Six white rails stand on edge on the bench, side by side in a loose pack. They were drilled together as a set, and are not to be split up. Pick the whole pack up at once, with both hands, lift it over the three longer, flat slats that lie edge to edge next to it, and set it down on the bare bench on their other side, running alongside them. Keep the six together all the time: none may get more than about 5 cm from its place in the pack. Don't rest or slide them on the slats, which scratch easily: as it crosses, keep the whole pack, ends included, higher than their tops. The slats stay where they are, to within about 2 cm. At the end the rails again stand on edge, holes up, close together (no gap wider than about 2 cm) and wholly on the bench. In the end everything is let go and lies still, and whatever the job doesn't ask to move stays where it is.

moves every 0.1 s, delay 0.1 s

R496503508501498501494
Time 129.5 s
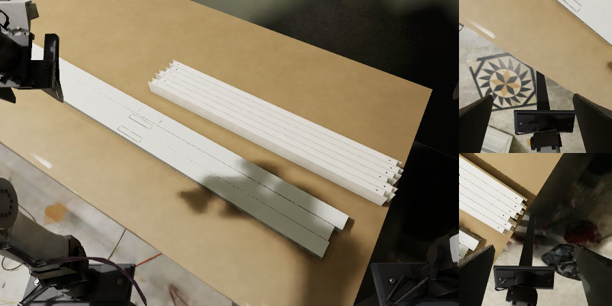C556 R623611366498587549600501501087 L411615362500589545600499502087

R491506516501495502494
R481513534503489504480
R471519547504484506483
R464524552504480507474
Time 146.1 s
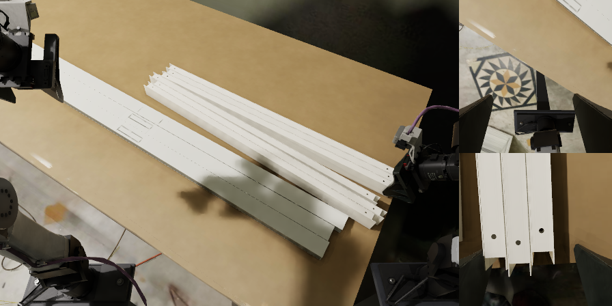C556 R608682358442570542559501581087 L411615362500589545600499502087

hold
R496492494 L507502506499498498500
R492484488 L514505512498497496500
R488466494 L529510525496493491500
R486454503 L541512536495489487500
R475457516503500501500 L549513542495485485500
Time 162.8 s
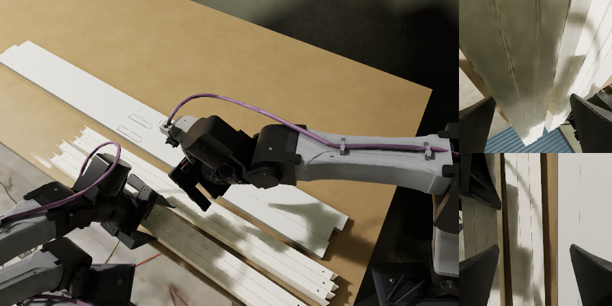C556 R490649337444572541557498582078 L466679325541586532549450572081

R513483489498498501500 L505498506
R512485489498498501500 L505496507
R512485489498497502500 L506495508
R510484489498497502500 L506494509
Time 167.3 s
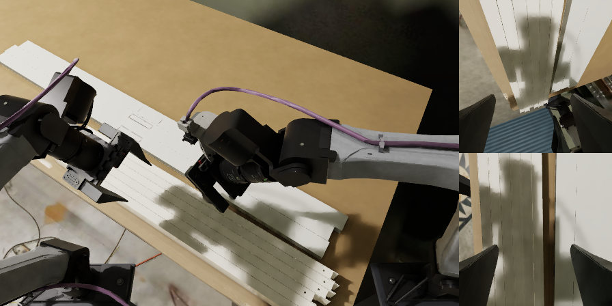C556 R497643333442572539556500583079 L457647333533592521551464578082

L499505495
L499505496
L499505497
L499504497
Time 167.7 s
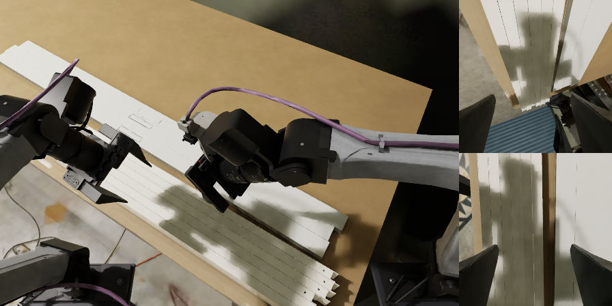C556 R497643333442572539556500583079 L457647332533592520552464577082

L500503498
hold
hold
hold
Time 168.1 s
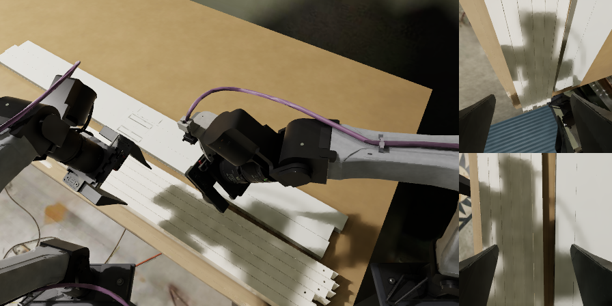C556 R497643333442572539556500583079 L456648332533592519552465578082

hold
hold
hold
hold
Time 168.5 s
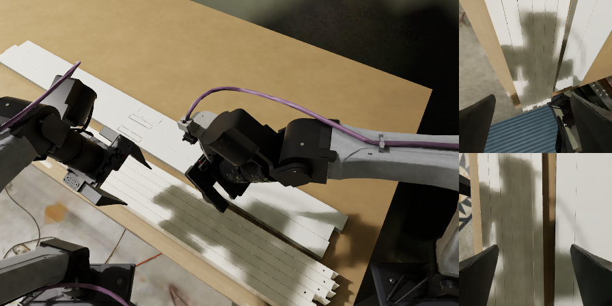C556 R497643333442572539556500583079 L456648332533592519552465578082

hold
hold
hold
hold
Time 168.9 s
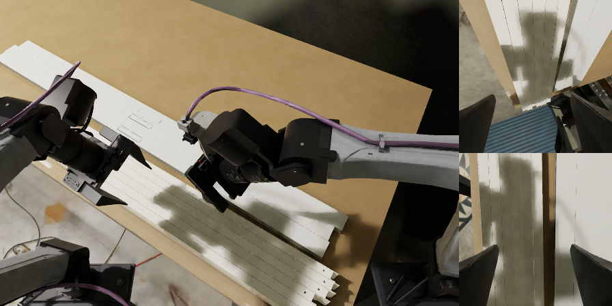C556 R497643333442572539556500583079 L456648332533592519552465578082

hold
hold
hold
hold
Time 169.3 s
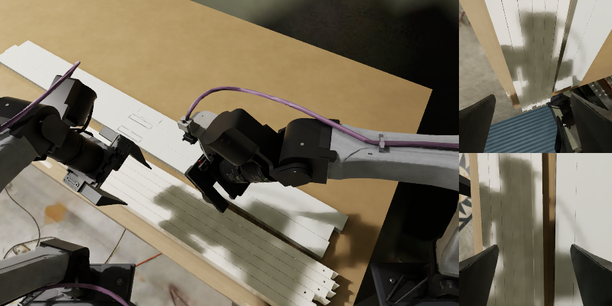C556 R497643333442572539556500583079 L456648332533592519552465578082

done
